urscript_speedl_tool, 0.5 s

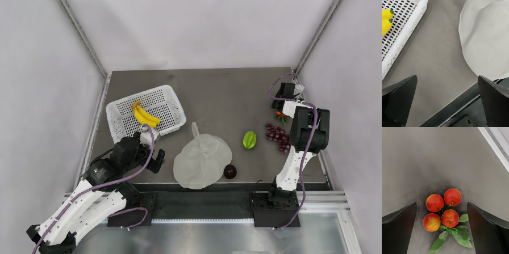R 460 930 622, 48 69 55, 79 -6 -61, 72. L -166 776 319, 49 60 64, 79 0 -61, 87. Camera 963, -3 87 49, 100 3 0

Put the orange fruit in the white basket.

speedl(in_tool([-0.001, 0.001, 0.002, 0.00, 0.00, 0.00]), a=5) # right
rq_move(57) # right
speedl(in_tool([0.000, 0.000, 0.000, 0.00, 0.00, 0.00]), a=5) # left
rq_move(0) # left
